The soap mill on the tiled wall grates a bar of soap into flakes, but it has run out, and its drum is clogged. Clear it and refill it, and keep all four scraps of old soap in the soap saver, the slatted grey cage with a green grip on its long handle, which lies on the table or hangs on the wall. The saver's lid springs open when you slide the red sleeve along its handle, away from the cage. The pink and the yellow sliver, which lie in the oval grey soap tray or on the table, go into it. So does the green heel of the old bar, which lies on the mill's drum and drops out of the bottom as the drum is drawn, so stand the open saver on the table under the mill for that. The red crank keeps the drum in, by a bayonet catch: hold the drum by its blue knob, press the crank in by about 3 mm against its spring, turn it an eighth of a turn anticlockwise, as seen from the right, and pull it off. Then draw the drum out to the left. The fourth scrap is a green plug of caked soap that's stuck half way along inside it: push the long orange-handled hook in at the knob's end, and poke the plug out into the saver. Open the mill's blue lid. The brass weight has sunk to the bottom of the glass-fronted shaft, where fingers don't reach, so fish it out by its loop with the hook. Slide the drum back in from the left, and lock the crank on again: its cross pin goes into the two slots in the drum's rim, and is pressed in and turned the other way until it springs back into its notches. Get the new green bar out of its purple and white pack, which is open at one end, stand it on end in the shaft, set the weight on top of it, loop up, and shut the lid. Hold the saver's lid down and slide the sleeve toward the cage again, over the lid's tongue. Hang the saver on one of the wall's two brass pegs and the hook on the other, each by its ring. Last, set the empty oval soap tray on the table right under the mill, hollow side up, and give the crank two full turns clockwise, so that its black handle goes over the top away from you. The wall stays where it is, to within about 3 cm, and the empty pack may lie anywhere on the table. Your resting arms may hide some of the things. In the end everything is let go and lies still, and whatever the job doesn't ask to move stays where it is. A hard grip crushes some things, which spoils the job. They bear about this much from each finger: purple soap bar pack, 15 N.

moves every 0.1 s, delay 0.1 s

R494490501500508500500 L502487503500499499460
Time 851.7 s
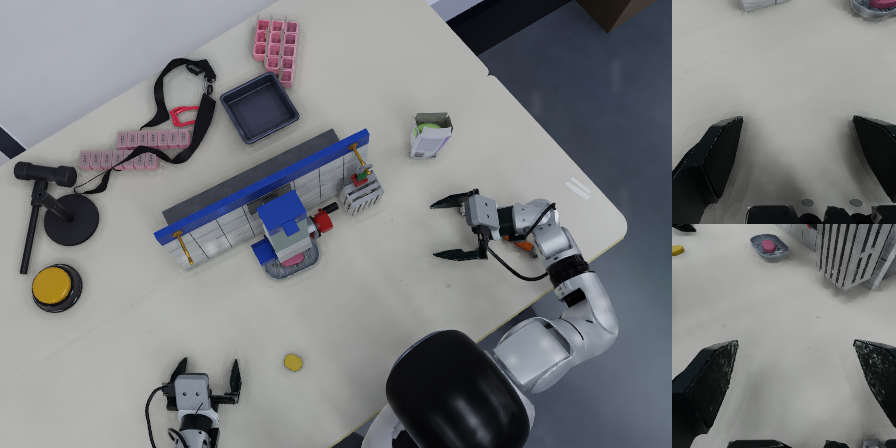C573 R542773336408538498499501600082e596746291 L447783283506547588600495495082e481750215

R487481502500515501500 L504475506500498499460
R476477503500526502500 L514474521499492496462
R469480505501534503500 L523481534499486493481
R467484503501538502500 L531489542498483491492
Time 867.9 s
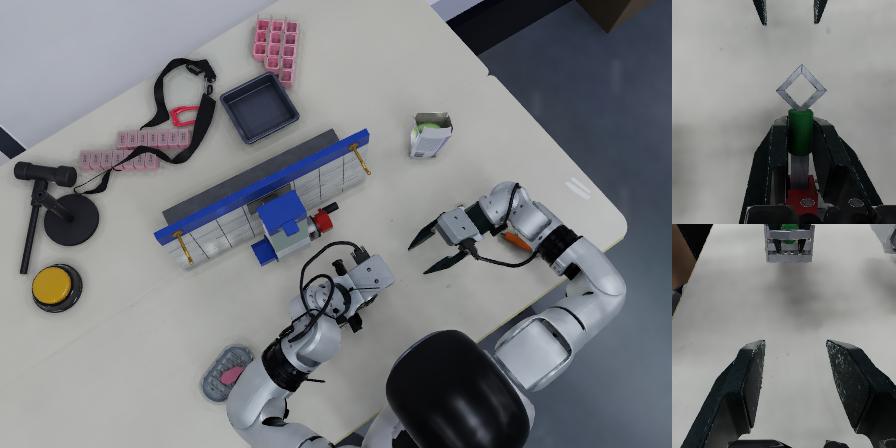C573 R533766320424546455449501586043e596736303 L516766310545585527549501413015e474736265

R502499503e503492503 L495536504487496523490
R501499503e503491503 L492533503493495514490
R500499502 L491524503498496506490
L495516504500498503490
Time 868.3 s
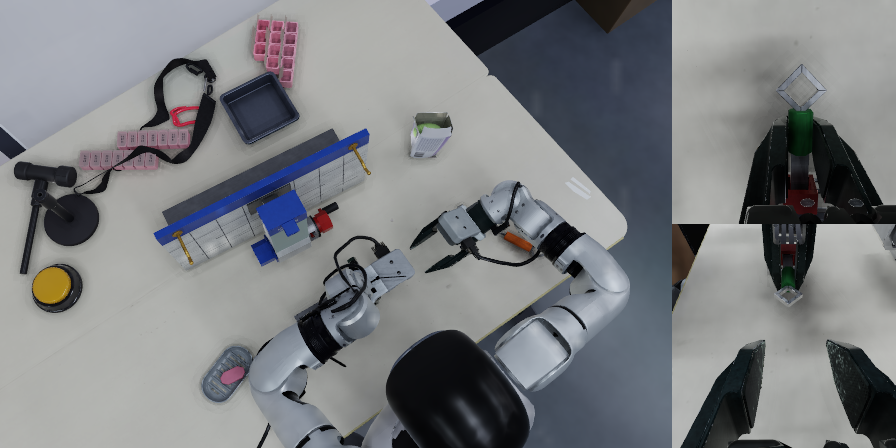C573 R534766321424547455450500586043e596735304 L516778309528595515551499414015e480734272

L497507505
L497502504
L498499504
L498499504
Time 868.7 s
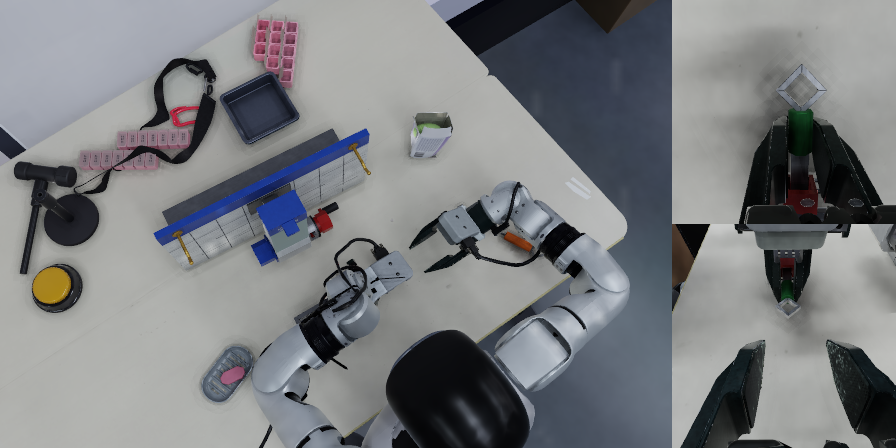C573 R534766321423546456450500587043e596735304 L515780310527595515551499414015e480735272

L498499504
L498499504
L498499503
L499499502
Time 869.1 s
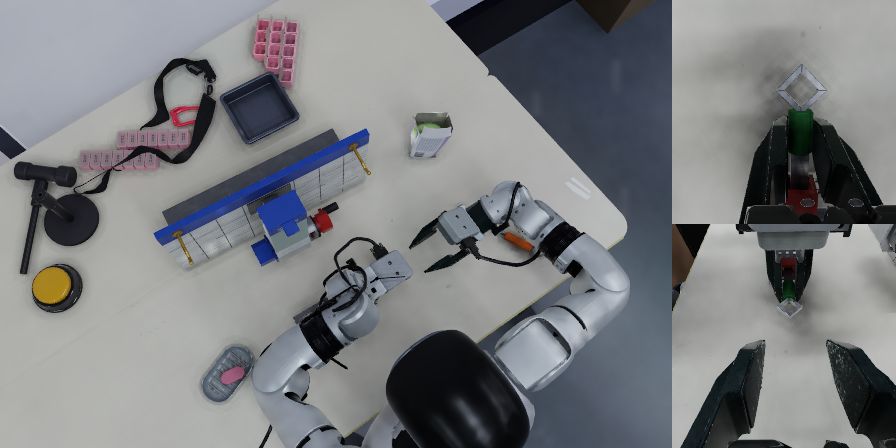C573 R534766321423546456450500587043e596735304 L515780310526595516552500414015e480735272

hold
hold
hold
L500499501501500500521
L500499501501500500521
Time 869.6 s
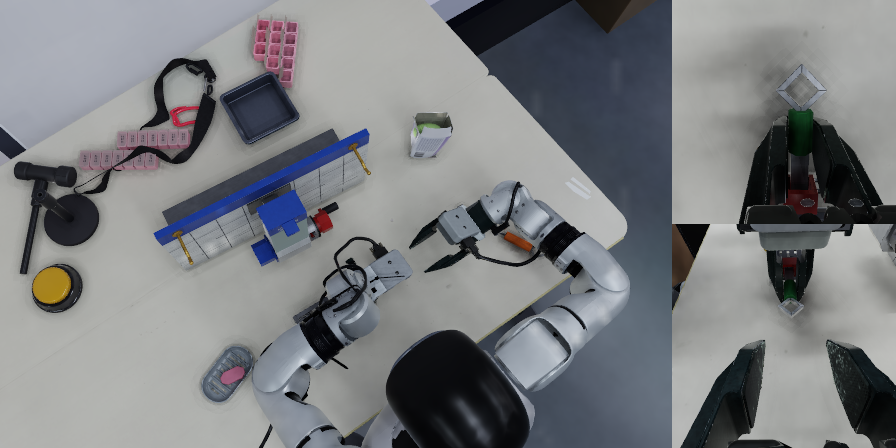C573 R534766321423547456450500587043e596735304 L515780311525595516552501415018e481735272

L500499500500500500517
hold
hold
hold
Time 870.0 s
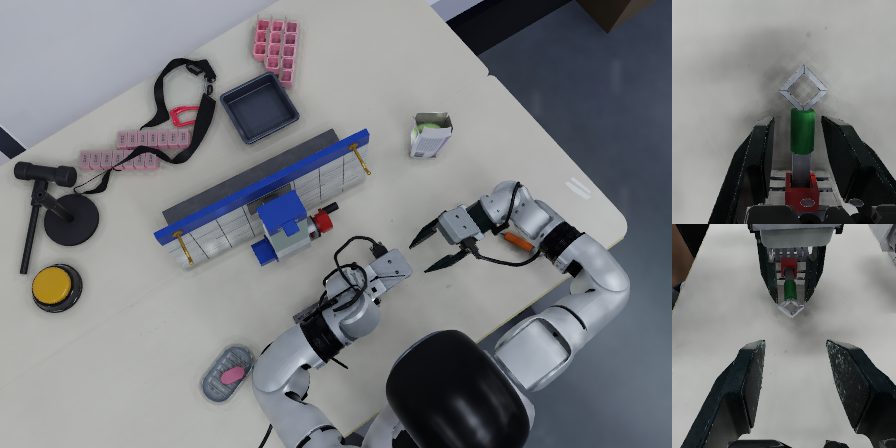C573 R534766321423547456450500587043e596735304 L515779311525595517552502415034e480733272

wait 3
L497486497
L493472494
L481464484500507501500
L473466474499512503500
L465473465499522506500
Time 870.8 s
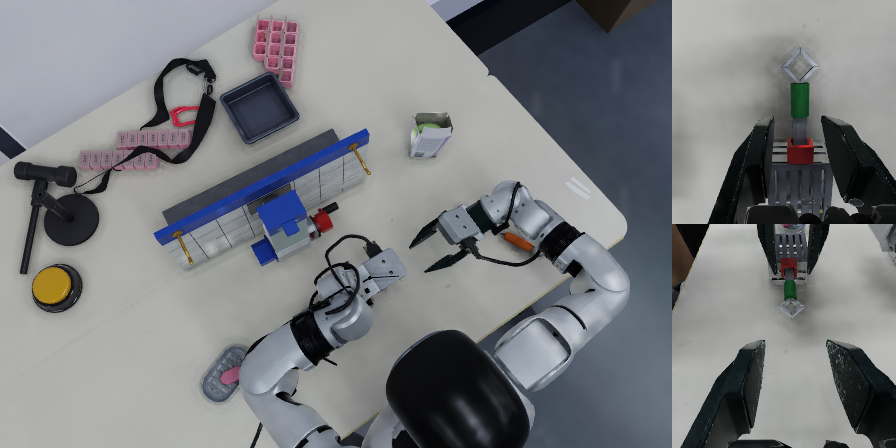C573 R534766321423547456450500587043e596735304 L507768307523596517548504413034e473726269

L464479460499528507500
R484502490502500497500 L465495459498536510500
R469505481503500494500e495496508 L472506460497544511500
R459508472504499491500 L474517466498546513500
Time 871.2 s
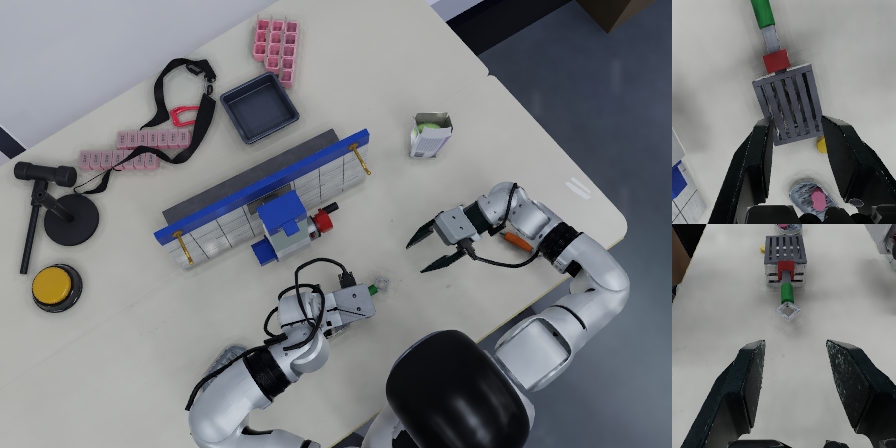C573 R530765320423547457451499587043e595735305 L495763295519598509520506402034e463716257

R458512469504499490500 L475522469498547514500
R458512468504499490500 L476525471498546514500
R459513469504499489500 L474526470498546514500
R477512480503500491500 L483518480498530509500
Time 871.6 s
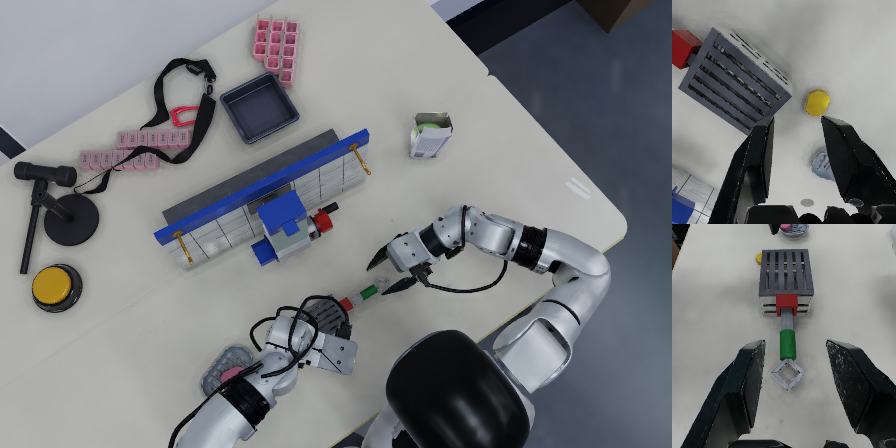C573 R511767309429557459449499586043e589736310 L485771283504600501458503409034e459713245

R493510490502500493500 L492509489499514505500
R502507498501501496500 L498504496499503501500
R501503499 L499503497
L499503497
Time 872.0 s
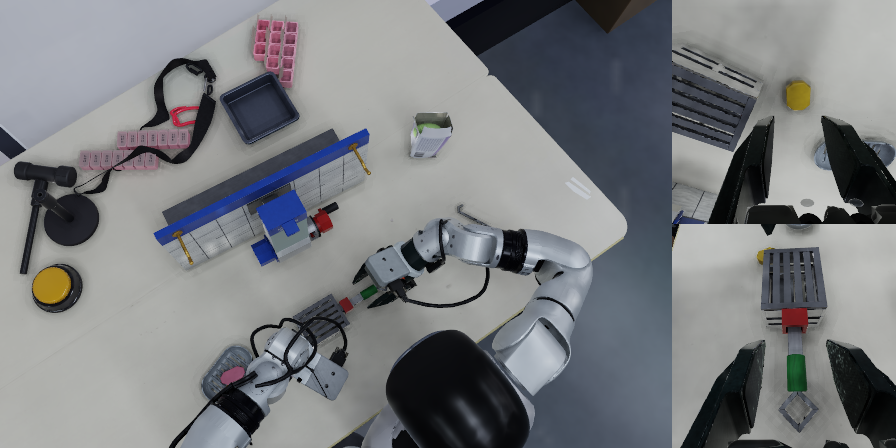C573 R510769307432561460450501586043e585738312 L484772282500600501447501415034e459713242

L498503497
L499502498
hold
hold
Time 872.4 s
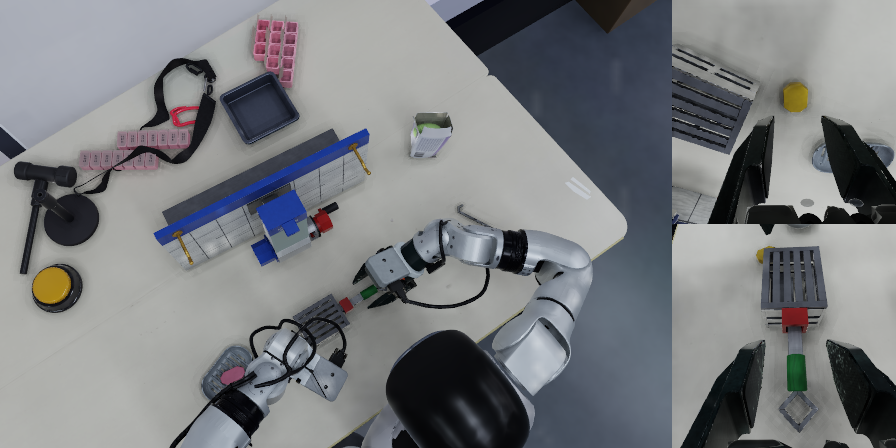C573 R510769307432561460450501586043e585738312 L483773281500600500448500415034e459713242

hold
R492506496500499500500 L498511501500497500500
R485513492 L497521502500495500500
R483517491 L496526502500495501500
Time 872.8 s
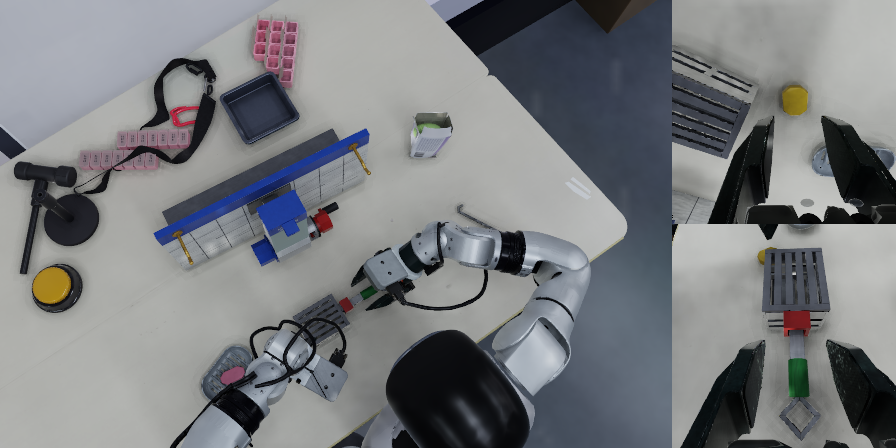C573 R507771305432560459448500586043e583740312 L483777281501600499450500414034e459715242

R485518493 L496524502
R489514495 L498518502
R491510497 L498514501
R496506499 L499507501
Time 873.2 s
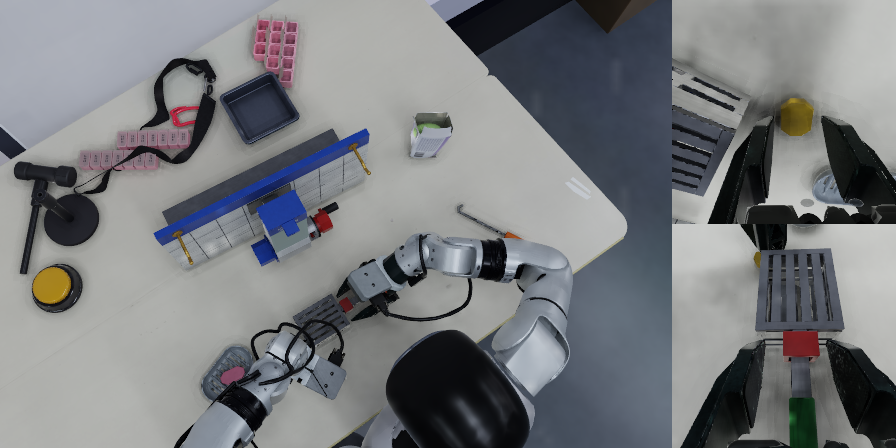C573 R503776302432561459449501586043e578744312 L483784281500600499452500412034e459719244

R498502500 L499503501
hold
hold
R499500501501499500472 L501500500500500499479
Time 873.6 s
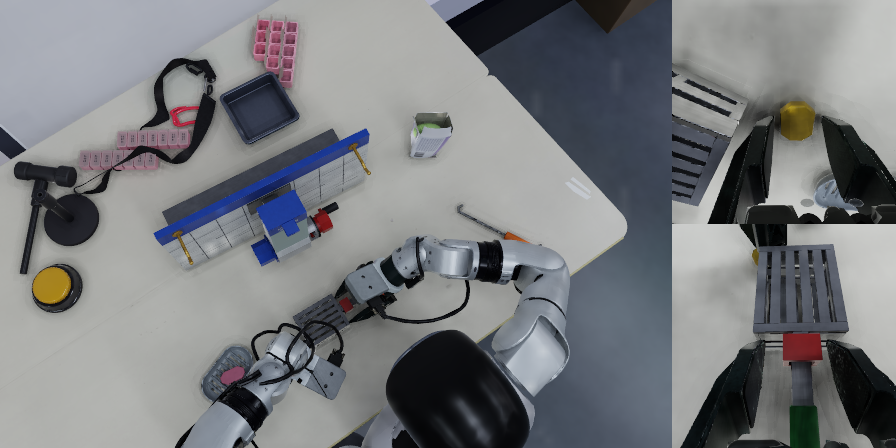C573 R502777302433562459449501586043e578744312 L482784281500600499452499412034e459720244

R499500501501499500473 L501500500500500499479
R499500501501500500485 L501500500500500499487
R500500500500500501494 L501500500500500500491
R500500500500500501494 L501500500500500500491
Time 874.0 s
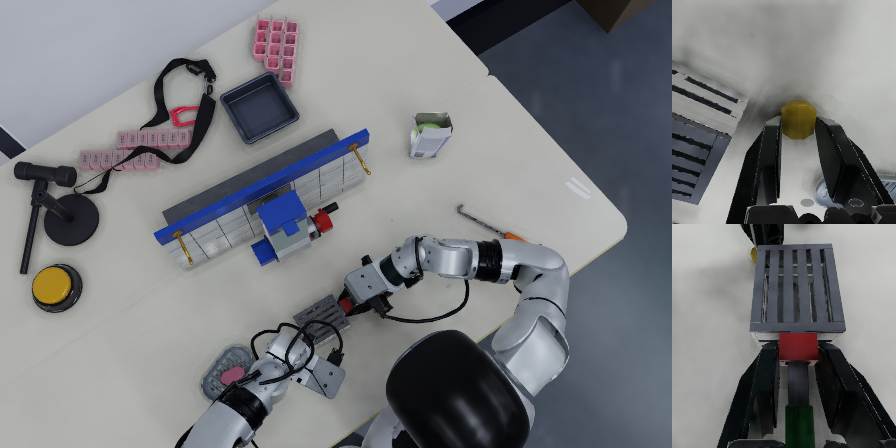C573 R502777302433562459448500586022e577744312 L482784281500600500452500412023e459720244

R500500500500500500494 L501501500500500500491
R500500500500500500504
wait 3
R503501502 L502484501499498499490
R506502504 L502467502499497498490
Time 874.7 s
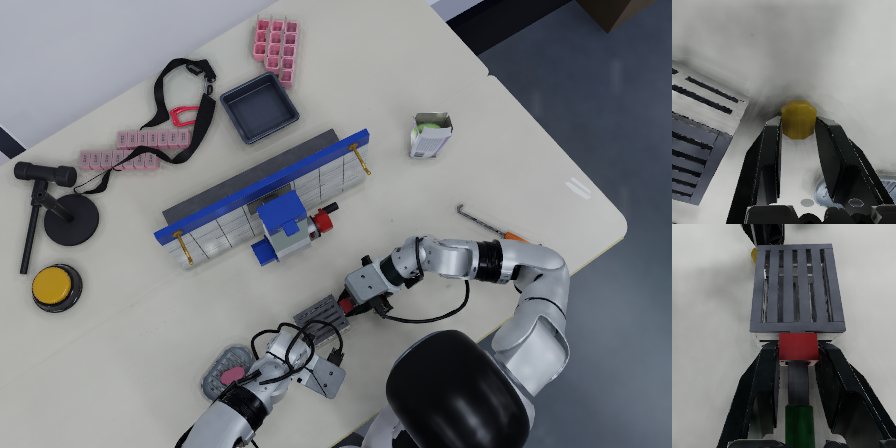C573 R502777302433562459448500586022e578744312 L482784282499600500452499412023e459719244

R509502506 L511457511496483489490
R510501507 L518458520494470482490
R511501507 L522465527492461477490
R510501507 L520470529491457477490
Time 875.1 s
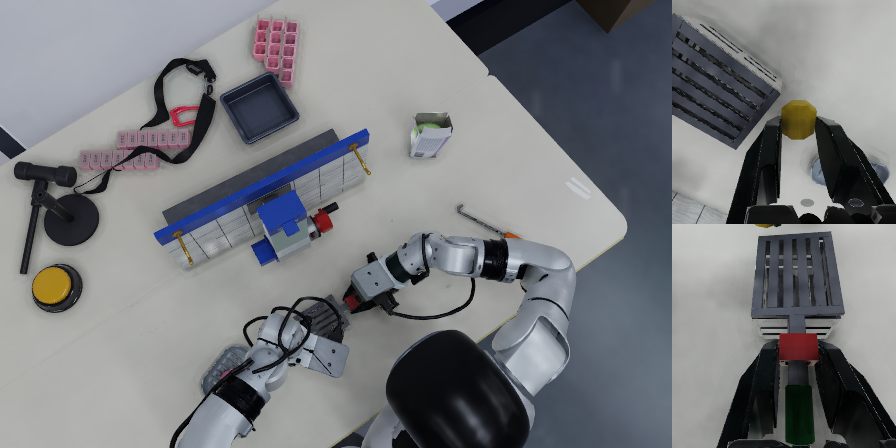C573 R505777304432561459448499585022e580743311 L486771287515599495478498402023e459716247

R506501504 L518479527492461479490
R503502502 L515485524493466482490e504499515
R502502501 L509490517496477488490e503497509
R502502501 L505493511498486492490
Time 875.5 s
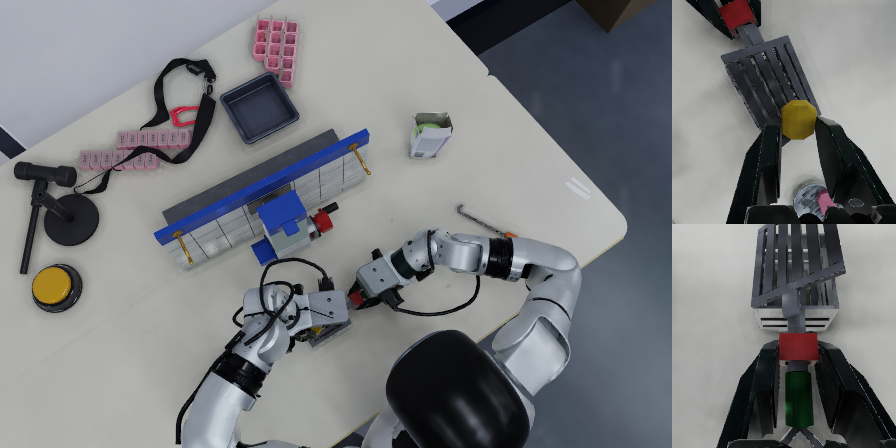C573 R507777305432562459448499585022e582742311 L491766295535593496515490402023e461717253

R502502501499501499519 L504497506499492495490
R502502501499501499519 L504496506500493496490
R501501500500500499512 L504495507500493496490
L504495507500493496490
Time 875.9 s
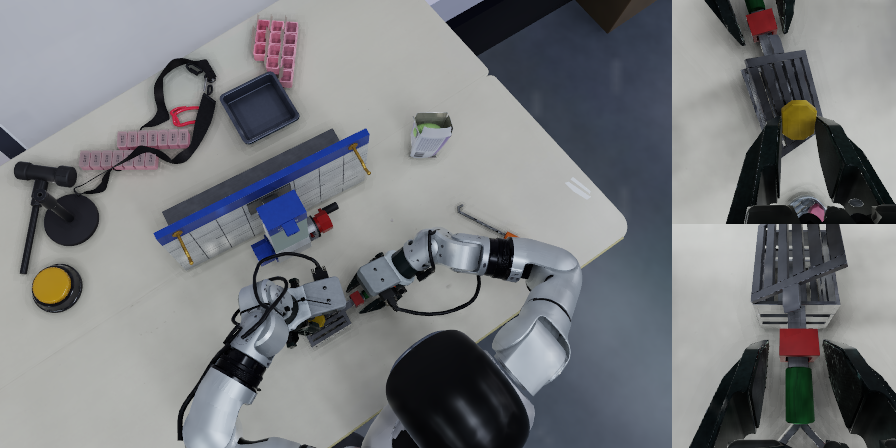C573 R507777305433562460448499586039e582742311 L493766297541591498526486405023e461717254

R508493505501500499500 L504495507500493496490
R516485510502500498500 L504495507500494495490
R522481512506500490500 L504495507500494495490
R522482512510500483500 L504495507500494495490
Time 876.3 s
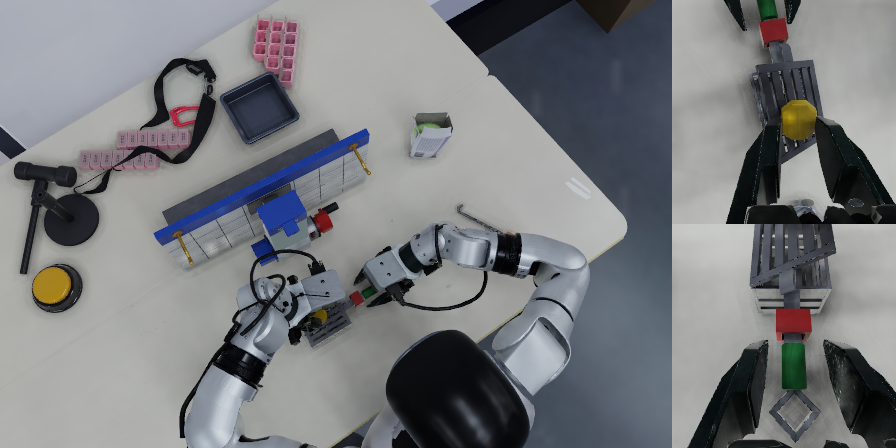C573 R511775309435566463449498586039e584739312 L494766298544590500532484407023e462718255

R514488506507500486500 L504495507500493496490
R508497500502500493500 L504494507500493496490
R503501497 L503494505500496497490
L502495504501498498490
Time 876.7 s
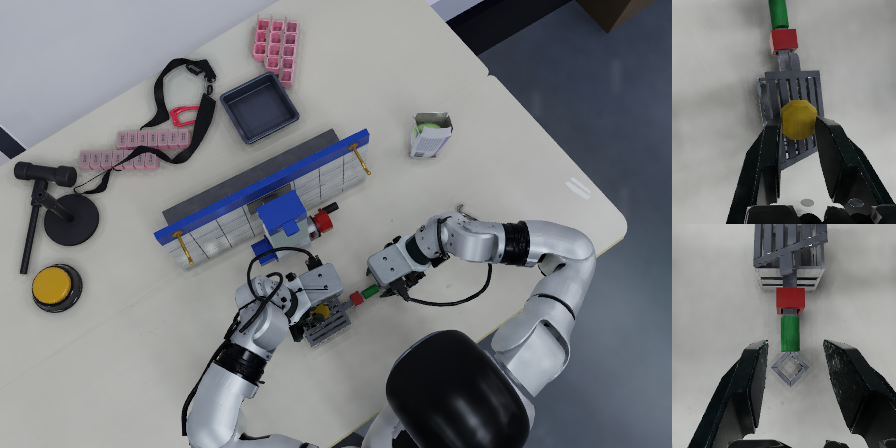C573 R516771311444577468449498586039e584733315 L494766300547588502539481410023e462719256

L502495503
L502495502
L502495502
L501495502
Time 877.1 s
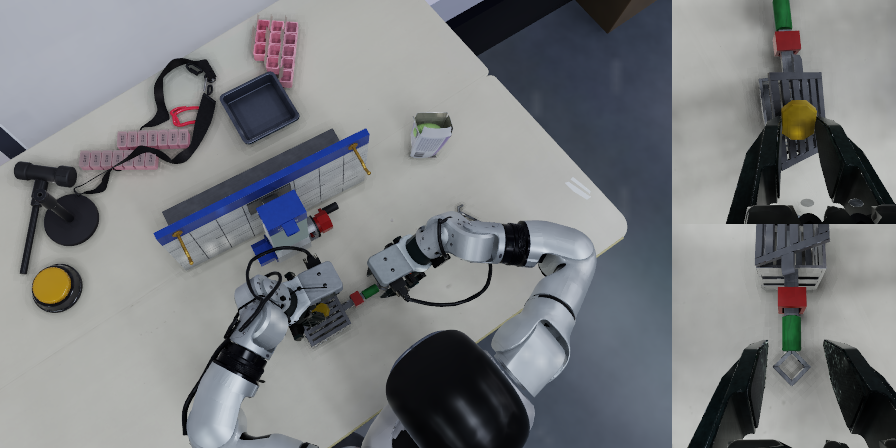C573 R516771311444577468449499586039e585733315 L494766300548588503540481410023e462719256

L501496502
L501497501
L500498501
hold
